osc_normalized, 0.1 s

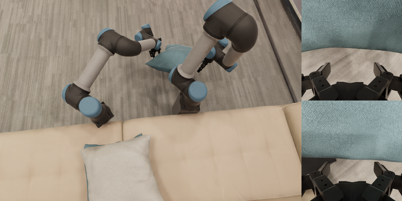R 292 -501 345, -15 31 -94, 68 -65 -33, 85. L 530 -183 224, -63 -29 -72, -69 64 34, 85. Camera -294 10 1534, 30 -5 -95, -15 -99 0

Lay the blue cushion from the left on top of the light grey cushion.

[-0.002, 0.025, 0.019, -0.006, 0.001, -0.009, -1.00, 0.006, 0.015, 0.009, -0.006, 0.004, -0.008, -1.00]
